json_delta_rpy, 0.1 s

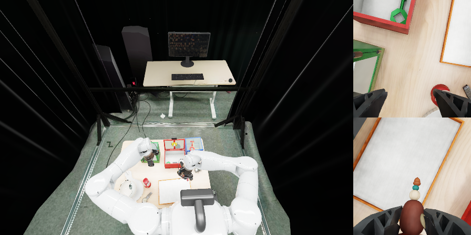R 304 18 149, -11 22 -97, 88 48 1, 25. L 401 255 202, -2 -11 -99, -97 -23 4, 50. Camera -57 72 1274, 64 -1 -77, -3 -100 -1

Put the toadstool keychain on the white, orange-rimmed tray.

{"right": {"position": {"x": -11.0, "y": -0.9, "z": -8.4}, "grip": 0.00}, "left": {"position": {"x": 1.3, "y": -13.4, "z": -3.2}, "rotation": {"roll": 0.7, "pitch": 1.2, "yaw": -1.0}, "grip": 0.50}}
